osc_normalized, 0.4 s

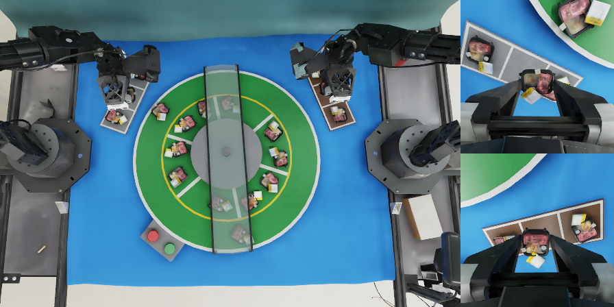R 182 -265 69, -2 -2 -100, 100 7 -3, 36. L 162 273 70, -2 1 -100, -99 -13 2, 41. Camera -174 -7 795, 23 0 -97, 0 -100 0

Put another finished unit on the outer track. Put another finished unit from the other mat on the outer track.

[-0.016, 0.005, 0.010, 0.000, 0.000, 0.004, 1.00, -0.023, -0.009, 0.016, 0.002, 0.001, -0.002, 0.99]
